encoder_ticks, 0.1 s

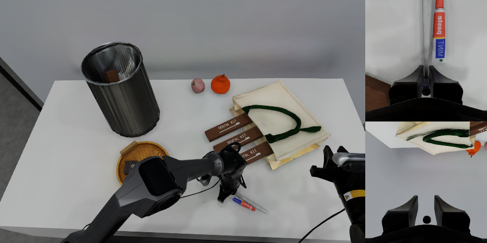R joints -11 55 -9 -9 -20 6, 276 -317 273, 95 -5 -31, 6 100 1, 26. L joints -56 142 -97 -3 50 -114, 247 -77 14, -4 -7 -100, -87 49 0, 8. Camera -9 7 851, 54 10 -84, 7 -99 -8
1918,2669,1942,1949,1815,2115,26,1405,3666,949,2010,2615,751,8

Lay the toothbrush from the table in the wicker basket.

1918,2669,1942,1949,1815,2115,27,1406,3666,946,2010,2626,751,0
